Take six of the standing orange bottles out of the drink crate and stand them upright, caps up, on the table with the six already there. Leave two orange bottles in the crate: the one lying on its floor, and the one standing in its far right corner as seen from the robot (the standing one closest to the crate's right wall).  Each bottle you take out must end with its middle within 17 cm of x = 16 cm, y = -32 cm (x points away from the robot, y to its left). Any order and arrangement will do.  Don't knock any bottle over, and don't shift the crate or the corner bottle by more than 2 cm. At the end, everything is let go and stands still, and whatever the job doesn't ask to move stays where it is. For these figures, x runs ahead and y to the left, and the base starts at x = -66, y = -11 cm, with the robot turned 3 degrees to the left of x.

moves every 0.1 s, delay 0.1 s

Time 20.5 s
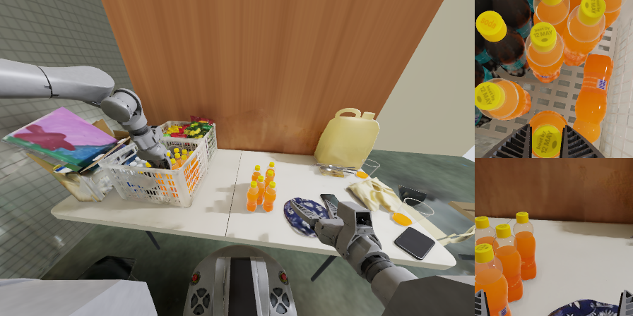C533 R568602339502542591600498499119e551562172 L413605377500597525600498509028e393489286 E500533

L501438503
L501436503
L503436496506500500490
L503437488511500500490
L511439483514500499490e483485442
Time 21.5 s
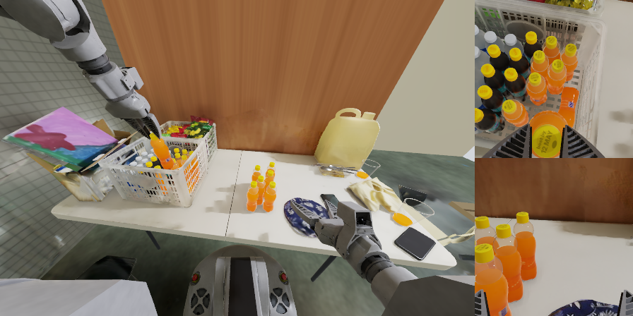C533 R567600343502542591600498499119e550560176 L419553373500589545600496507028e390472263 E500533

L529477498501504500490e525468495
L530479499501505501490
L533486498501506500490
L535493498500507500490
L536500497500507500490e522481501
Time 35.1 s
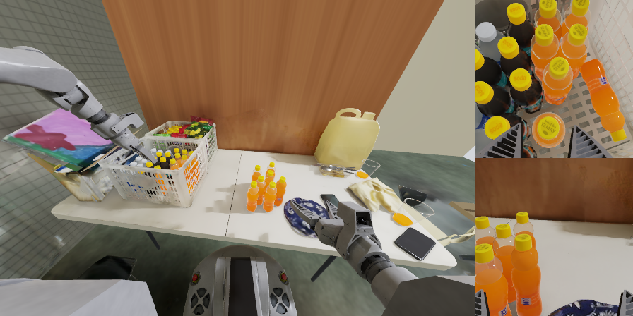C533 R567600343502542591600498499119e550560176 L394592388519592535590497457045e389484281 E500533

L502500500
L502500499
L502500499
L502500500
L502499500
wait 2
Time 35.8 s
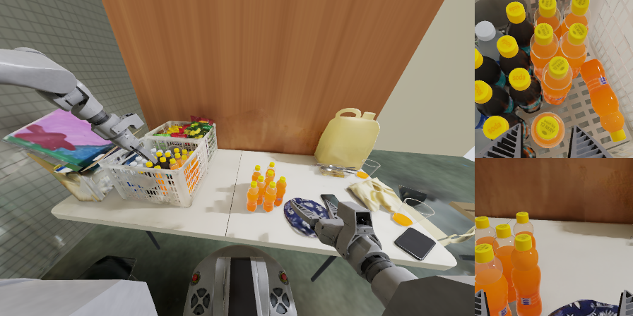C533 R567600343502542591600498499119e550560176 L395592388519592535591497458045e389484281 E500533

hold
L501511502
L502520504
L503523503
L501514502
L501511501
L501511502
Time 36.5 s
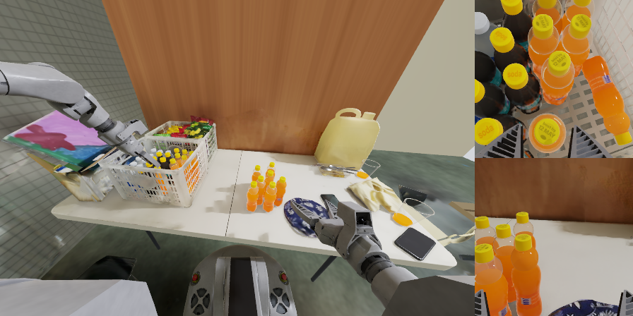C533 R567600343502542591600498499119e550560176 L395599390519592535591497458045e389487283 E500533

L502511502
L502510502
L501508502
L500506502
L500505502
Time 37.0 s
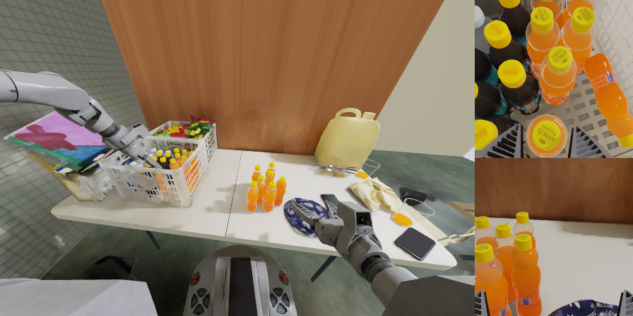C533 R567600343502542591600498499119e550560176 L396604390520592534591497458045e389488285 E500533

L501505502
L501506501
L501504501
hold
hold
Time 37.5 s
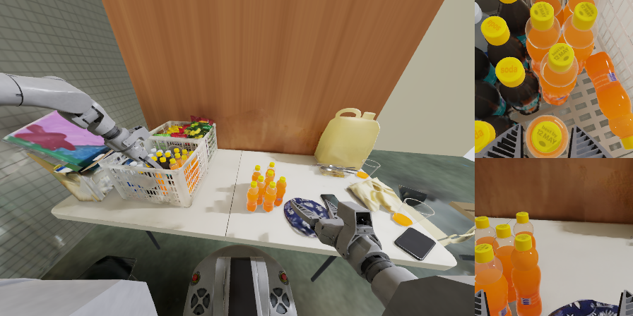C533 R567600343502542591600498499119e550560176 L396606391519592534591497458045e389489286 E500533

hold
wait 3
L500500500500499500460
L500500500500499500460
L499500499500500500474
L500500499500500500474
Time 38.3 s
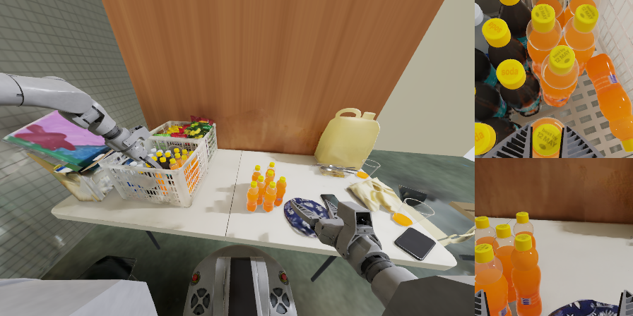C533 R567600343502542591600498499119e550560176 L396606391519592535591497458027e389489286 E500533

L500500499500500500474
L499495499
L499490499
L499473500
L498460501
L498446503
L497439503
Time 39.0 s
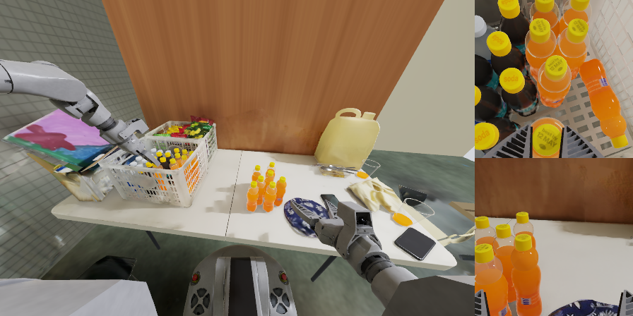C533 R567600343502542591600498499119e550560176 L397596390520592534591495458027e390485284 E500533

L497435502
L497434500504500500490
L499435497506500498490e496486474
L502437494507499497490
L509446494506499497490
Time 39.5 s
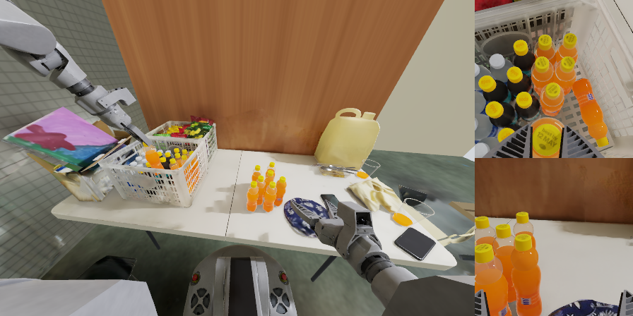C533 R567600343502542591600498499119e550560176 L397567389522590537591496458027e392476277 E500533

L512453496505500498490
L518461498504501499490
L523466499
L527473499
L530478499e517480500
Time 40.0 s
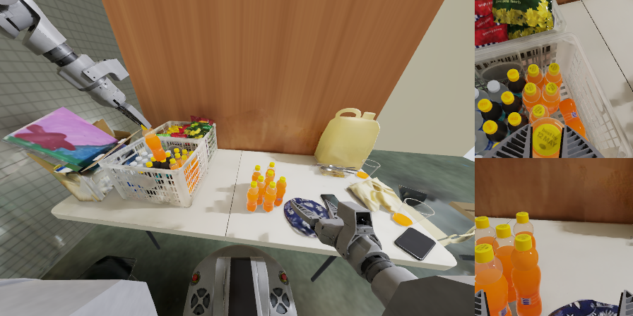C533 R567600343502542591600498499119e550560176 L405548387525587543590496457027e393471270 E500533

L533485499e517481501
L532486501501501502490
L534493500
L535500499500501501490
L535503498
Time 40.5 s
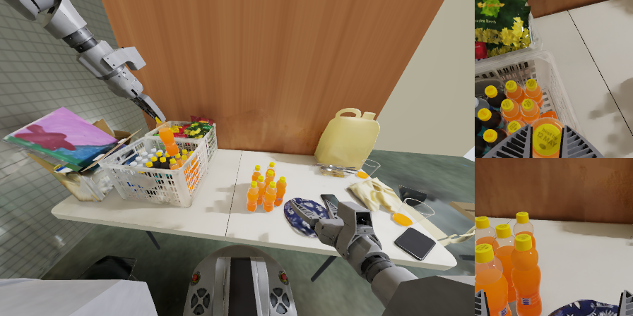C533 R567600343502542591600498499119e550560176 L422542387525587543590496457027e399464271 E500533

L535503499499502500490e517486503
L535503499e520484503
L535499502
L536499501502502501490
L536501500
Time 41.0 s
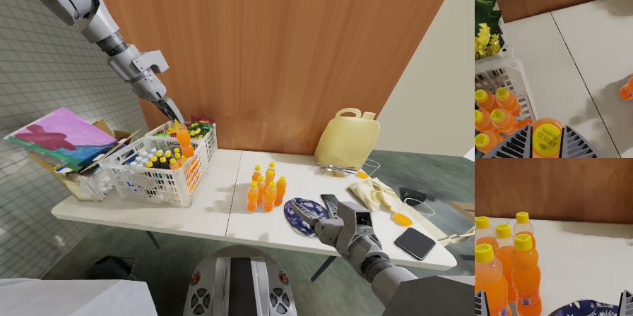C533 R567600343502542591600498499119e550560176 L440544387526587541589495455027e406459273 E500533

L537502500e519489505
L536502501500502501490e522489506
L534502501
L536502501
L536502501501501501490
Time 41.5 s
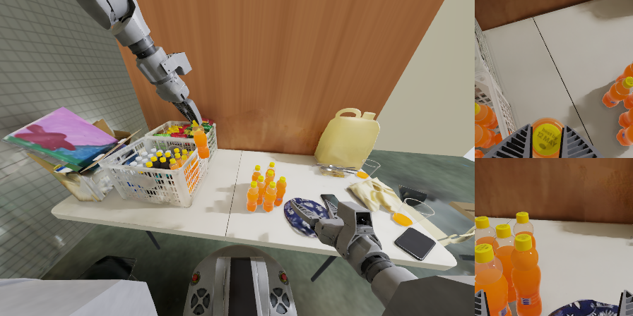C533 R567600343502542591600498499119e550560176 L458545387526587541588495453027e415455276 E500533

L537502501501502501490
L537503500
L536503500500502500490
L536503500e516499510
L536503501
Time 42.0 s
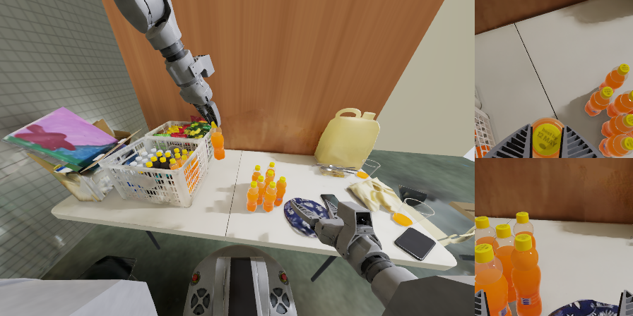C533 R567600343502542591600498499119e550560176 L477546387527587540587496450027e424452280 E500533

L536504501500501500490
L536503501
L536502501501502500490
L536502501
L536503501500501501490
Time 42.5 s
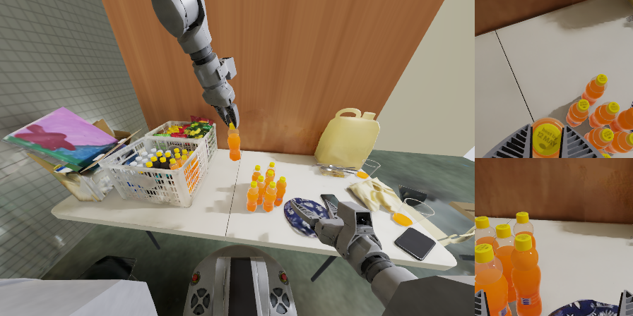C533 R567600343502542591600498499119e550560176 L495547387529587540585496448027e434451284 E500533

L537503501500501501490e521504512
L537503501e519505512
L535506499500501500490
L535505500
L536504500500501500490
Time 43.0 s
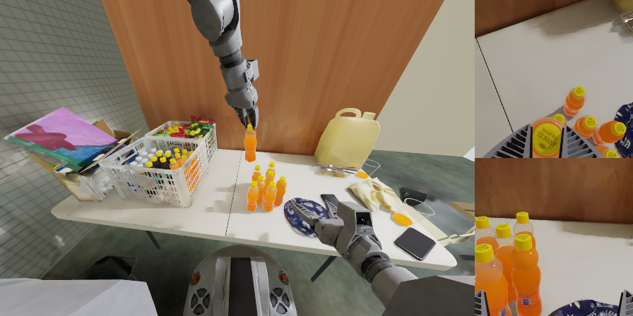C533 R567600343502542591600498499119e550560176 L515549387529587539584496446027e446453289 E500533

L536504501
L537505500500502500490
L537507500e521512513
L537509500e520514515
L535513499
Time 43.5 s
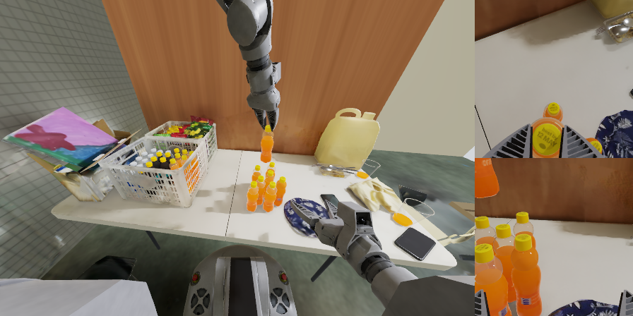C533 R567600343502542591600498499119e550560176 L532550387530587539583496445027e457456293 E500533

L534514499499501501490
L535516500499501502490
L534519500e526526517
L521514499e510519516
L514521502497500501490
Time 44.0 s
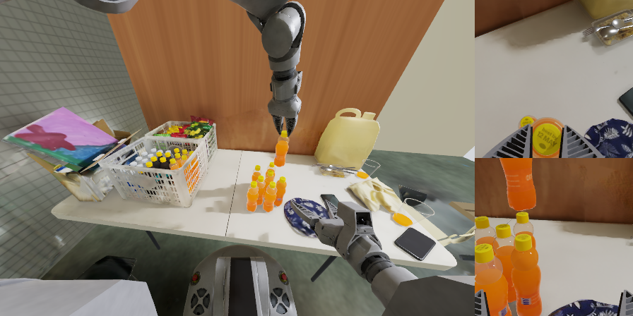C533 R567600343502542591600498499119e550560176 L549557387530588538583496444027e470465299 E500533

L515525506497500503490
L514519502498500502490
L507525501498501502490e509525515
L503531505497500503490e510531518
L501541505496499503490
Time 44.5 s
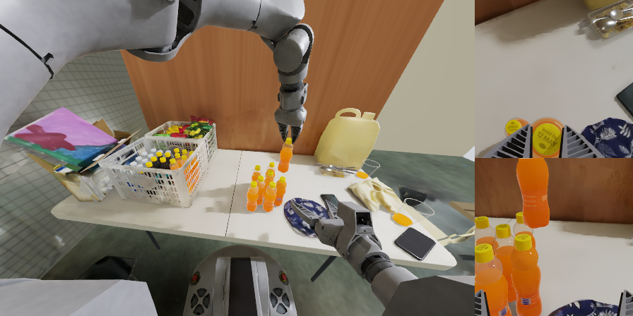C533 R567600343502542591600498499119e550560176 L555568390527590534583496444027e477476305 E500533

L502543503496500503490
L501540501
L500540500e490518516
L499539500e484516518
L497540501
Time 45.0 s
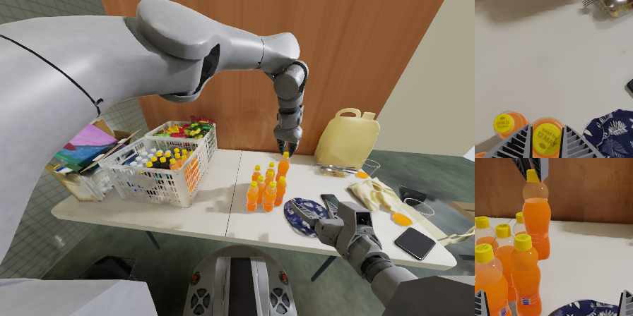C533 R567600343502542591600498499119e550560176 L556585390525592531582497443027e480487311 E500533

L497536501
L498530502
L499524501
L498514502
L498511502e494509506
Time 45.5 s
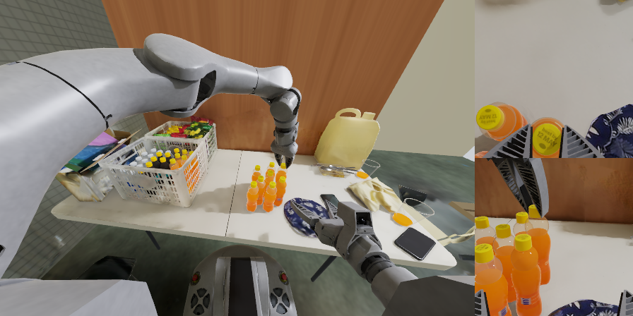C533 R567600343502542591600498499119e550560176 L556600390525592530582496443027e477493316 E500533

L498511503e494510507
L498513500
L498510500
L499507502
L498506503
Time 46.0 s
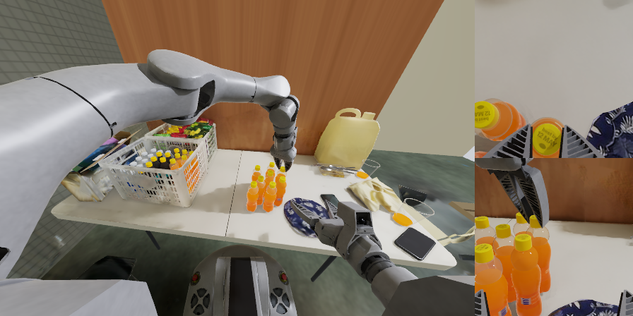C533 R567600343502542591600498499119e550560176 L556605390525592530582496443027e475497318 E500533

L498506503
L498506502
L498506502
L498504502
L498502502e496505503
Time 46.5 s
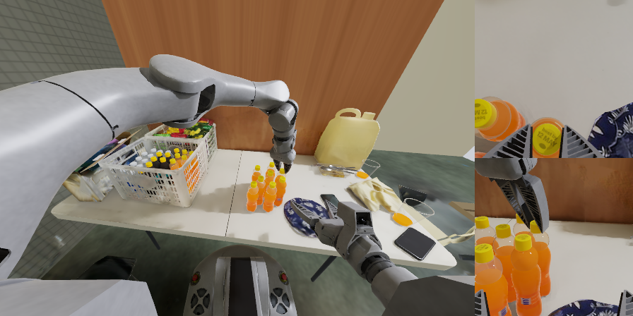C533 R567600343502542591600498499119e550560176 L556608390525592530582496444027e475498318 E500533

L498501502e496504503
L497502501
L497500502
L498500502
L498500501
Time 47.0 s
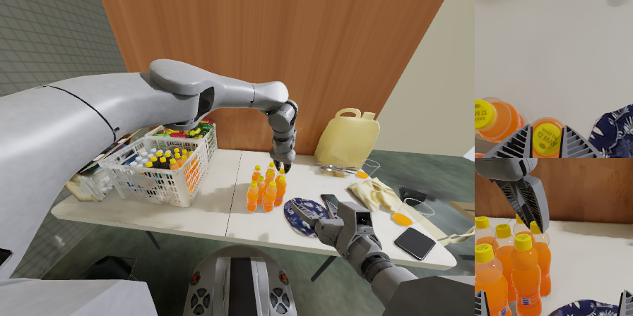C533 R567600343502542591600498499119e550560176 L556608390525592530583496444027e474499319 E500533

hold
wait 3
L499500501500500500520
L499500501500500500520
L499500500500500500519
L500500500500499500505
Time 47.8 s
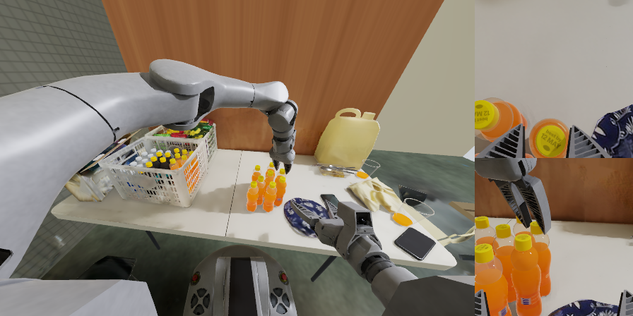C533 R567600343502542591600498499119e550560176 L555608391525592531582496444042e474499319 E500533

hold
L502500499
L502500498
L499485496
L495471495
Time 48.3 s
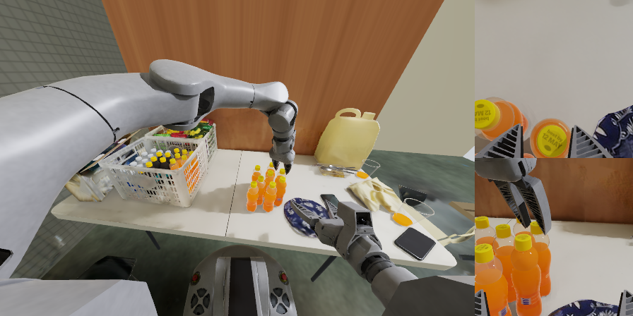C533 R567600343502542591600498499119e550560176 L555608390525592531583496444045e473499319 E500533

L485464498
L478467499
L471473502
L467477503501499500500
L464482504
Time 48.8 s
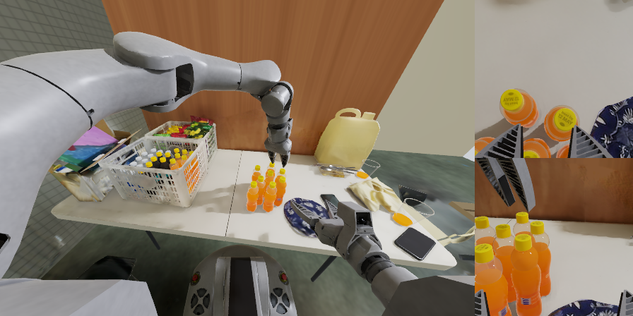C533 R567600343502542591600498499119e550560176 L546595388525592531583496444045e463490319 E500533

L464484505502498499500
L463488506502497499500
L461490506502497500500
L460492507502497500500
L461492507502497500500
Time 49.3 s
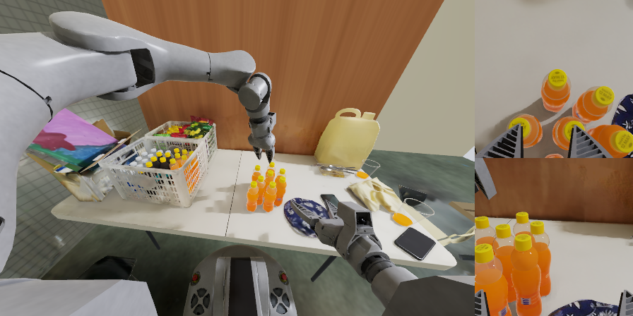C533 R567600343502542591600498499119e550560176 L529590389524591532584496447045e445486319 E500533

L460493508502497500500
L460493508502497499500
L460493507502496499500
L461493507502496500500
L460493508502497500500
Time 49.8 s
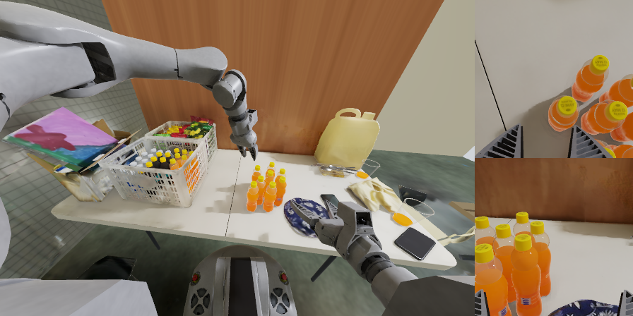C533 R567600343502542591600498499119e550560176 L511588391524591535587496451045e429484316 E500533

L460494507502497500500
L460494505501496500500
L461494505501496500500
L460494506502497500500
L460494505502497499500
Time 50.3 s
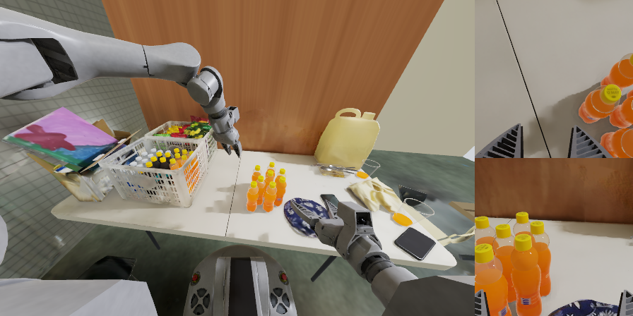C533 R567600343502542591600498499119e550560176 L491585393522590539590497456045e414485309 E500533

L460494504502497499500
L460494505502497500500
L461495505501496500500
L461495505501496500500
L461494504502497500500
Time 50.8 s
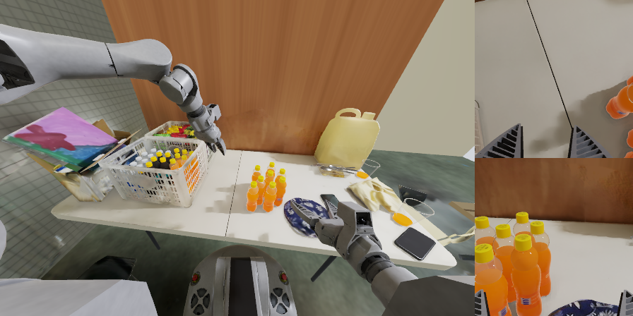C533 R567600343502542591600498499119e550560176 L474583395521589541592496460045e404486303 E500533

L461494504502497500500
L461494504501497499500
L461494504501497499500
L460493505502496500500
L461493505502496500500
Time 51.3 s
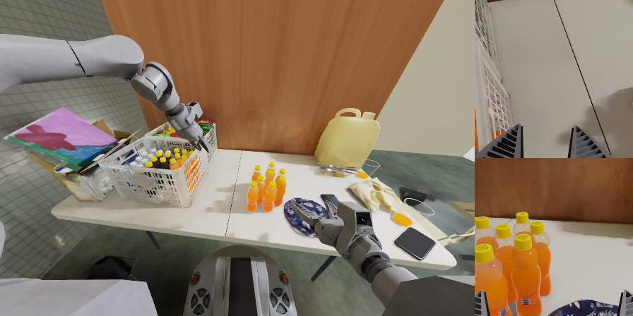C533 R567600343502542591600498499119e550560176 L456582396520588544594496465045e395489295 E500533

L462493505502497500500
L461493505502497500500
L461493504501497500500
L461493504501497499500
L461493505502497499500
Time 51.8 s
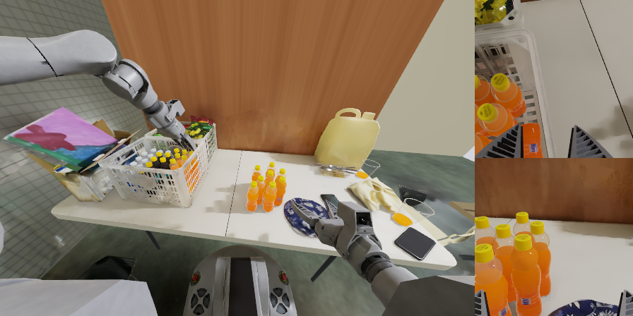C533 R567600343502542591600498499119e550560176 L436579398519587547595496470045e388492287 E500533

L460494504501497500500
L461496504
L461497504501498500500
L463503505
L463509505501498500500
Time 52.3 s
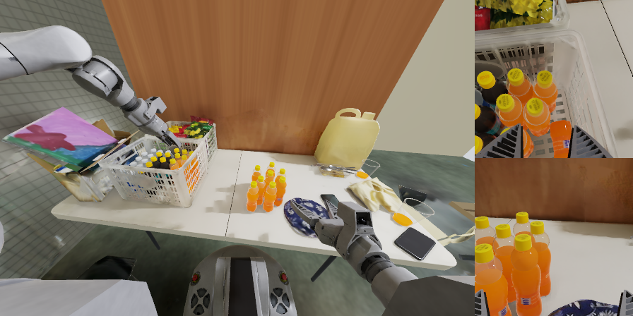C533 R567600343502542591600498499119e550560176 L420578400518586549596496472045e385493283 E500533

L478507503
L485511504e500498499
L486515506e501498501
L486508510
L492503507
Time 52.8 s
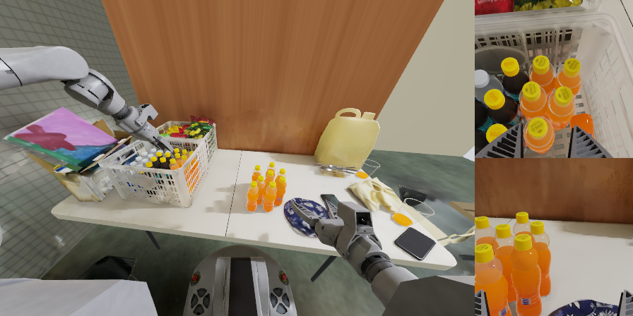C533 R567600343502542591600498499119e550560176 L410584402517586549596496474045e384495282 E500533

L495509503
L497511503
L497512502
L497510502
L497508502
